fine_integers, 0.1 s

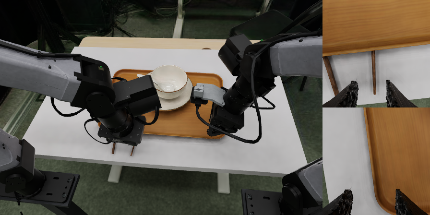R 177 -134 64, -6 39 -92, 98 -13 -12, 45. L 133 80 47, 22 -3 -98, -10 -99 1, 32. Camera -167 -67 560, 62 12 -78, 11 -99 -6
17679,-13361,6448,-21125,-18104,-3035,4450,13319,7989,4670,30977,-1590,3429,3169

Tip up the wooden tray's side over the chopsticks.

17939,-12750,6095,-20209,-19097,-4116,4418,13888,7931,4476,31084,-1341,3978,3194
